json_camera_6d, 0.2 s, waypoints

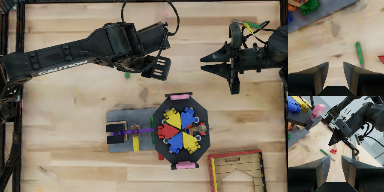R 161 -84 707, -98 8 19, -18 -78 -61, 19. L -8 -77 775, 22 14 96, -93 -25 25, 29. Camera 870, -3 -5 -100
{"right": {"position": [0.161, -0.084, 0.707], "rotation": [-0.098, 0.627, -0.773, -0.178, -0.775, -0.606], "gripper": 0.019}, "left": {"position": [-0.008, -0.077, 0.775], "rotation": [-0.282, 0.956, -0.077, -0.933, -0.255, 0.255], "gripper": 0.029}}

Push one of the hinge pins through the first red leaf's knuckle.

{"right": {"position": [0.161, -0.084, 0.707], "rotation": [-0.098, 0.627, -0.773, -0.178, -0.775, -0.606], "gripper": 0.020}, "left": {"position": [-0.020, -0.087, 0.792], "rotation": [-0.173, 0.967, -0.187, -0.975, -0.142, 0.168], "gripper": 0.028}}
